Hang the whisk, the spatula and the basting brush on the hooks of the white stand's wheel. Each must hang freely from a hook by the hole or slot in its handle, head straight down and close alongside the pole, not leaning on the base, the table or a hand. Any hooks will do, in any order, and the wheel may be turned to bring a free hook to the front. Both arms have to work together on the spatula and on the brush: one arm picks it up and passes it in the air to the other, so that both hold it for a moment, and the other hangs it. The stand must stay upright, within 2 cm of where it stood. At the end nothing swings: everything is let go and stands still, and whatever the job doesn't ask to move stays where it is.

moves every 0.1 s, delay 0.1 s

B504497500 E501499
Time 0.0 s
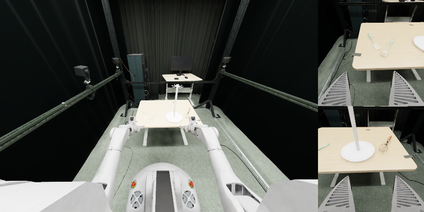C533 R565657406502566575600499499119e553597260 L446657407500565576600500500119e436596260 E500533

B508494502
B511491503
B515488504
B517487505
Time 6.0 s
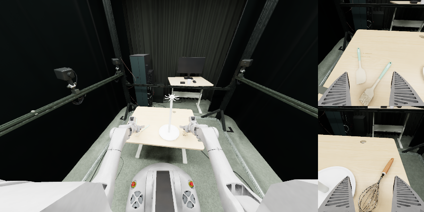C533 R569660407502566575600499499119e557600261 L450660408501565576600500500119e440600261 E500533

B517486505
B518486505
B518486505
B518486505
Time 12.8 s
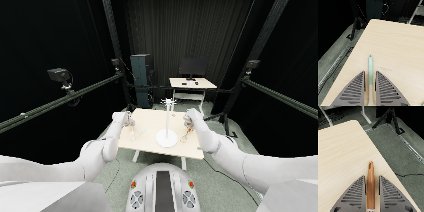C533 R585681415530586541581500441038e549576304 L428677428491579561599500515029e435583297 E500533

hold
hold
hold
hold
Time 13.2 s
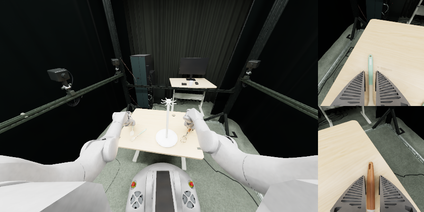C533 R585680416530586541581500441038e549576304 L428677428491579561599500515029e435583296 E500533

L500502500
L500504499
L500504499
L500504499
L500503499
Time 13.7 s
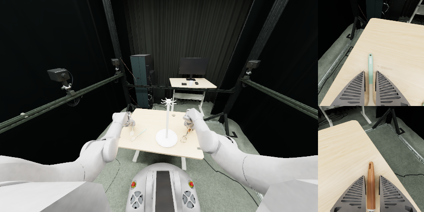C533 R585680416530586541581500441038e549576304 L428678427491579561599500515029e435583296 E500533

L501504500
L501504501
L500505501
L499503502
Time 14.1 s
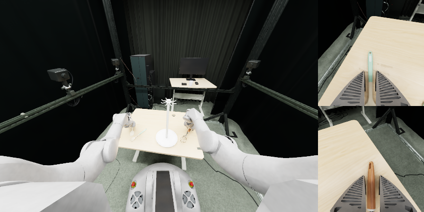C533 R585680416530586541581500441038e549576304 L429680426491579561599500515029e435584296 E500533

L499501503
L499499503
L499499503
L499499503
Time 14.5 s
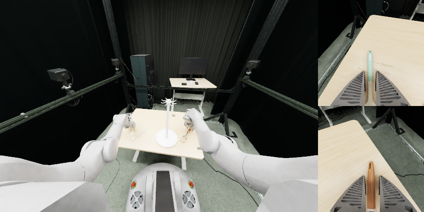C533 R584680416530586541581500441038e549576304 L429681426491579561599500515029e435583296 E500533

L499499503
L499500503
L500500500
L500500500
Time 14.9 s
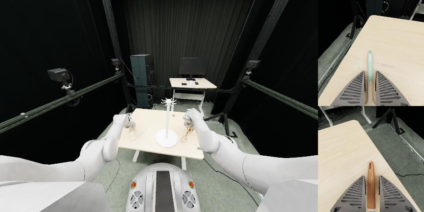C533 R584680416530586541581500441038e549576304 L429681427491579561599500515029e435583297 E500533

hold
hold
R498501500500500500462 L499501501500500500472
R497502499499500501462 L498502502500500500471
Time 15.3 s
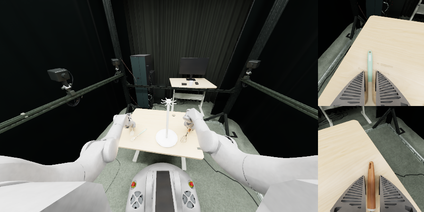C533 R584680416530586541581500441019e549576304 L429681426491579561599500515012e435583297 E500533

R497501499499500501481 L499501502500500500489
R498501500500500500482 L499501501499500500490
R498501500500500500482 L499501500499500500490
L499501500500500500490
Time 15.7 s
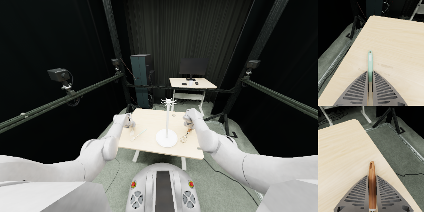C533 R584680415530587540581500441019e548575304 L429681427491579561599500515011e435583297 E500533

hold
hold
hold
hold
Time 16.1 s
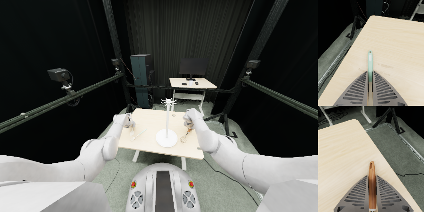C533 R584680415530586540581500441019e548576304 L428681427491579561599500515011e435583297 E500533

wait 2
R498489499 L500491498
R497476498 L501481497
R492465494503498501490 L504470492
R488461488506496502490 L507466487500500498490
R481460478514490502490 L514465474503504490490
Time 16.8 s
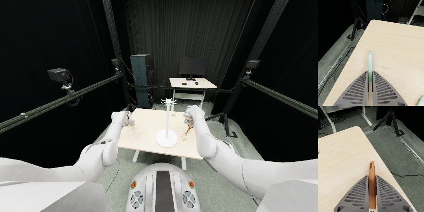C533 R582667414528585545582503443019e545583293 L429671424491579561599500515011e434588290 E500533

R476461471520485503490 L520465463506507482490
R474463462523483503490e519556401 L517469452506508480490
R478464458523483503490e533545399 L519471449506509480490
R483465459523484502490 L520470449506509481490
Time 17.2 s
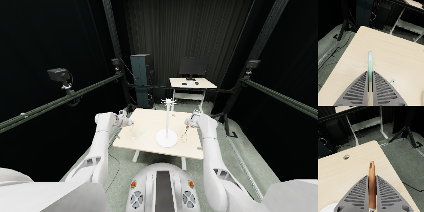C533 R572651405513570570591520463019e547598267 L437657411516572567597474504011e430595275 E500533

R481463462523484502490 L520470449506509481490
R478462463523484502490 L522470450506509480490
R476461464523484502490 L521471450506509480490
R475461464523483502490 L522471450506509480490
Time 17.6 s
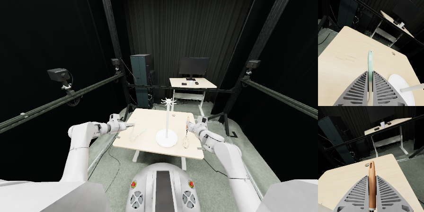C533 R562632391490538592594533497019e563603230 L448642390547554570582445487011e422598253 E500533

R476460465523483502490 L521469451506509480490
R478461467523484501490 L522469451506509480490e484492457
R476463469523484502490 L521469452506509480490e485490459
R473460472524484502490 L518472451506508481490
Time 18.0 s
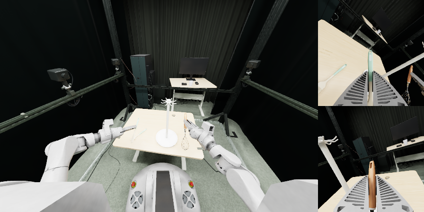C533 R550615378466506594590532531019e570599214 L457627370569529566560426470011e418596237 E500533

R471457475524484502490 L519470451506508480490
R466455478524484503490 L517474459505507483490
R463453481524484503490 L513479468504505486490
R463455485525484503490 L506488483502503493490e490491488
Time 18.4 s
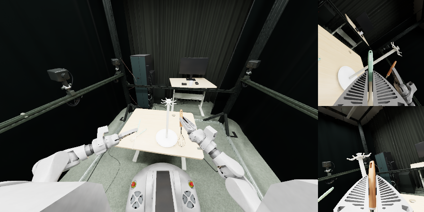C533 R537598368446475580578520559019e571600218 L465616354580506560537417459011e416594227 E500533

R465456488525484504490 L501497495e488491494
R475471501517490503490 L500502499
R484485513508496501490
R491494513503499500490 L501498500
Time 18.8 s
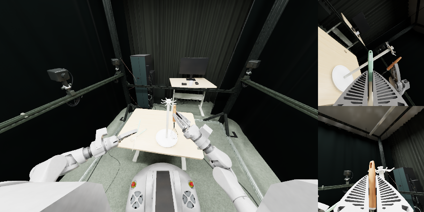C533 R526588367436457564568508573019e569604231 L465616352580505559536416459011e413592225 E500533

R494498509 L501498501
R496499504 L501499501e495496499
R497498501 Le495496498
R498498499
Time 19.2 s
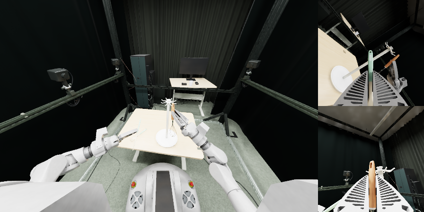C533 R525588369436456563568507573019e568605235 L465615353581505559535416458011e413591225 E500533

R498498499
hold
hold
hold
hold
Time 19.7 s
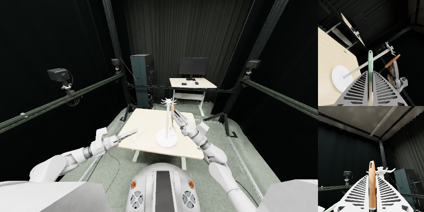C533 R525587369436456563567507574019e568605235 L465615353581505559535416459011e412591225 E500533

R499503500500498501490
R497505500500496502490
R499503503500497502490
R501501504
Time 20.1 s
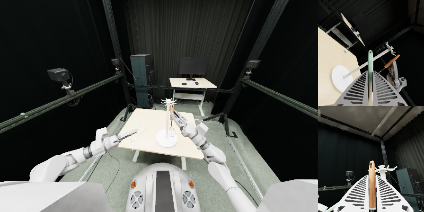C533 R523589369434455561565508576019e567605237 L465615353581505559535416459011e412591224 E500533

R501500504
R501500503
R501499503
R501500502
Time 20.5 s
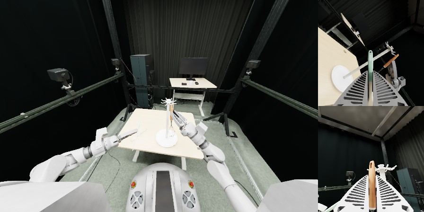C533 R523589370434455560564508576019e567605239 L465615353581505559535416459011e412591225 E500533

R501500502
R501500503
R500500503
R500500503
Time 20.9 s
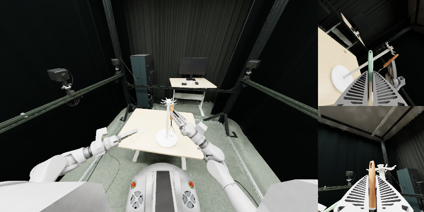C533 R523589371434455560564508576019e567605240 L465615353581505559535416459011e412591225 E500533

R500501503
R500501503
R500501503
R500500503e504500500
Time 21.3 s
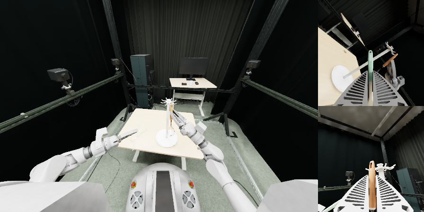C533 R523590372434455560564508576019e567605241 L465615353581505559535416459011e412591225 E500533

Re504500499
R503500502
R503500501
R503500501
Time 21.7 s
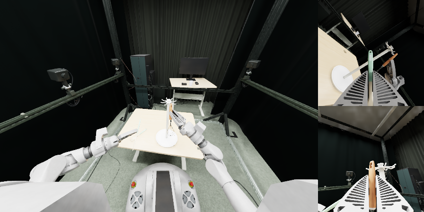C533 R522590372434455560564508576019e568605241 L465615353581505559535416459011e412591224 E500533

R503499501
R502500501
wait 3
R501499498
R502498496
